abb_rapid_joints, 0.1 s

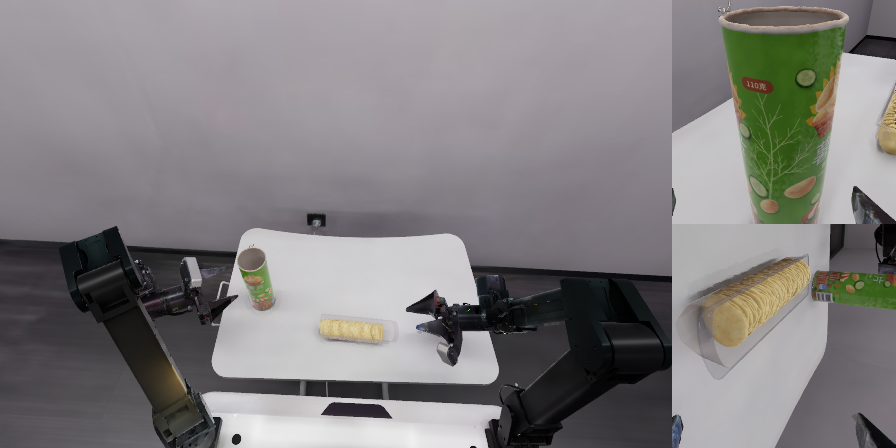R joints 2 93 26 2 -61 -155, 247 -152 110, 18 88 -45, 9 44 89, 86. L joints 34 123 60 -61 81 127, 322 312 133, 47 -87 -15, -88 -47 -1, 87. Camera -113 57 886, 64 -1 -77, 1 -100 2
T_ROB_R: MoveAbsJ [1.9,93.3,25.9,2.0,-60.5,-155.0], vmax, fine, tool0;
T_ROB_R: g_MoveTo 86.4;
T_ROB_L: MoveAbsJ [34.2,123.1,60.4,-60.7,81.1,127.4], vmax, fine, tool0;
T_ROB_L: g_MoveTo 87.4;

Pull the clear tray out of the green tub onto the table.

T_ROB_R: MoveAbsJ [1.9,93.3,25.9,1.8,-59.8,-155.1], vmax, fine, tool0;
T_ROB_R: g_MoveTo 87.8;
T_ROB_L: MoveAbsJ [33.6,123.0,60.3,-60.8,80.9,127.1], vmax, fine, tool0;
T_ROB_L: g_MoveTo 87.8;
